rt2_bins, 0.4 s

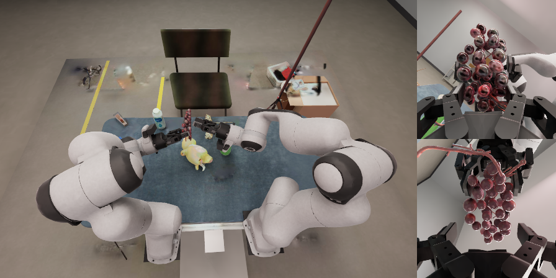R 396 60 368, 30 93 22, -73 8 68, 85. L 363 103 336, 20 -96 20, -77 -3 64, 56. Camera -134 31 1109, 51 -3 -86, -5 -100 0

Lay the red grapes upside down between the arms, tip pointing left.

0 131 136 130 128 128 128 0 128 128 128 128 128 128 206
